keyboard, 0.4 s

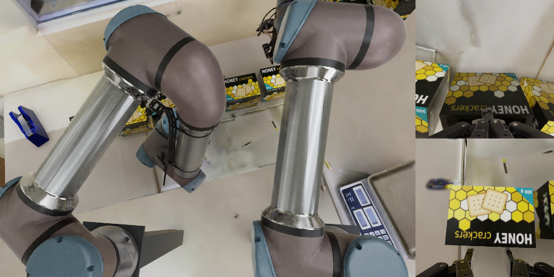R 256 1013 659, 4 98 -18, -97 0 -25, 44. L -183 1026 423, -21 87 46, -91 0 -42, 0. Camera 1160, -3 95 30, 100 3 0

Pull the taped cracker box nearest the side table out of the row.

R> a1 f22 w4 L> a4 r6 w7
